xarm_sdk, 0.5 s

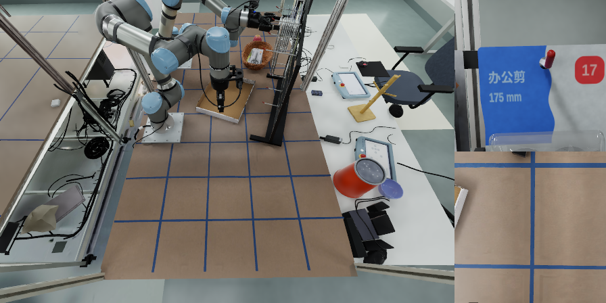R 402 -504 357, 0 0 -100, 1 -100 0, 88. L 718 -56 483, 95 -30 1, -30 -95 0, 82. Camera 433 -1113 997, -1 48 -87, 100 -1 -1
right.set_servo_cartesian([401.9, -504.4, 356.5, -179.8, -0.2, 0.5])
right.set_gripper_position(850)
left.set_servo_cartesian([717.7, -55.7, 483.3, 30.4, -89.6, 132.3])
left.set_gripper_position(793)

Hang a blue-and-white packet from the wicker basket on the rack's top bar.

right.set_servo_cartesian([401.9, -504.4, 356.6, -179.8, -0.2, 0.5])
left.set_servo_cartesian([724.7, -56.7, 482.8, 30.5, -89.6, 132.4])
left.set_gripper_position(407)
